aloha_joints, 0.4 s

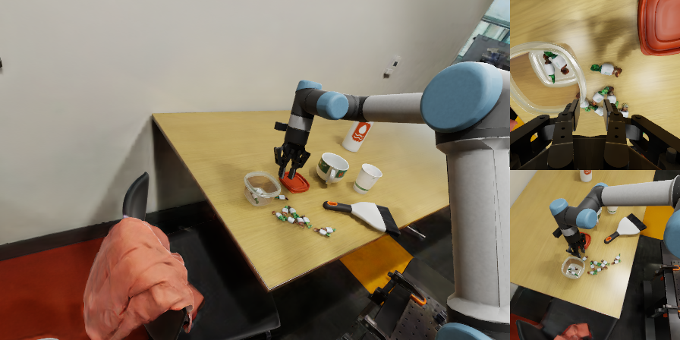R joints -206 -47 76 -99 -86 1, 644 -148 118, -27 22 -94, -48 -87 -6, 30. Camera 296 644 661, 42 -71 -56, -71 -64 29
[-3.599, -0.825, 1.328, -1.733, -1.499, 0.024, 0.35]

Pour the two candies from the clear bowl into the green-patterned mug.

[-3.624, -0.649, 1.055, -1.316, -1.385, 0.156, 0.35]
